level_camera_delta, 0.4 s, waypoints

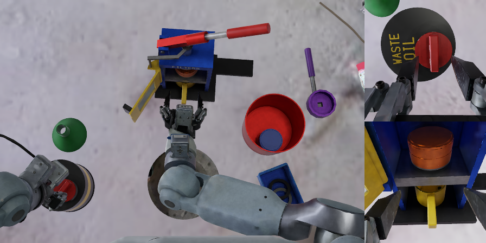R 6 1196 312, 5 47 88, 100 0 -5, 76. L -304 1127 51, 8 99 10, 79 0 -61, 39. Camera 1329, 0 98 19, 100 0 0

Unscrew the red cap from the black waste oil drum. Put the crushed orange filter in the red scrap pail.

R505495552502502501501 L500535501500497500501
